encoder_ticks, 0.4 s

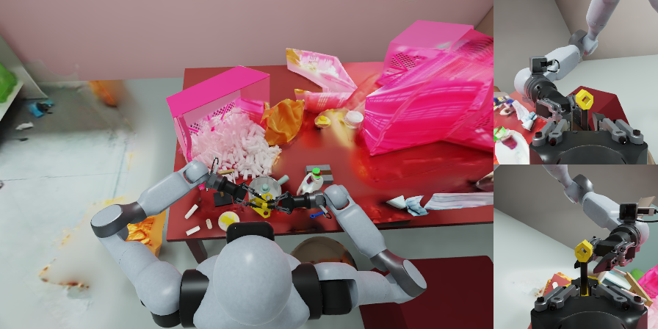R joints -51 33 10 105 35 21 -67, 364 -79 250, 3 98 -17, 87 6 48, 11. L joints -7 -46 52 -91 -48 -25 62, 357 -77 273, -41 -88 -25, -77 48 -41, 31. Camera -115 19 1256, 56 -4 -83, -6 -100 0
1463,2419,2165,3246,2444,2291,1285,11,1969,1521,2636,1011,1500,1769,2750,31

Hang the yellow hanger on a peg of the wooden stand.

1463,2419,2165,3246,2445,2291,1286,0,1987,1514,2618,1006,1513,1781,2751,0
